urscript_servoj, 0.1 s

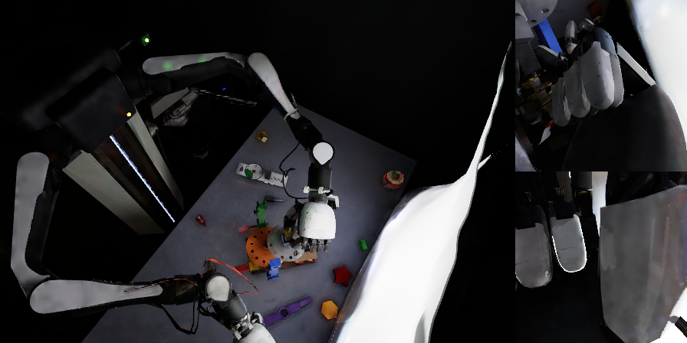R joints -15 -80 84 -71 -55 38, 578 -165 98, 14 22 -97, -85 53 0, 31, tips 9 98 78, 9 42 83, 20 74 15, 38 74 5, 55 71 -2. L joints 7 -73 97 101 -41 -52, 499 75 186, -48 -52 -71, 71 -70 4, 14, tips 23 -90 73, 22 -49 74, 18 -72 14, 37 -71 3, 52 -70 -7. Camera 555 -161 951, -28 41 -87, 83 56 0
servoj([-0.2599, -1.3943, 1.4587, -1.2335, -0.9670, 0.6708]) # right
rq_move(175) # right
set_thumb([0.009, 0.098, 0.078]) # right
set_index([0.009, 0.042, 0.083]) # right
set_middle([0.020, 0.074, 0.015]) # right
set_ring([0.038, 0.074, 0.005]) # right
set_little([0.055, 0.071, -0.002]) # right
servoj([0.1170, -1.2689, 1.6894, 1.7701, -0.7236, -0.8993]) # left
rq_move(218) # left
set_thumb([0.023, -0.090, 0.073]) # left
set_index([0.022, -0.049, 0.074]) # left
set_middle([0.018, -0.072, 0.014]) # left
set_ring([0.037, -0.071, 0.003]) # left
set_little([0.052, -0.070, -0.007]) # left

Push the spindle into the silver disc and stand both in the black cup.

rq_move(160) # right
set_index([0.009, 0.043, 0.083]) # right
servoj([0.1508, -1.2149, 1.5334, 1.7430, -0.6059, -0.8920]) # left
rq_move(255) # left
set_thumb([0.024, -0.090, 0.073]) # left
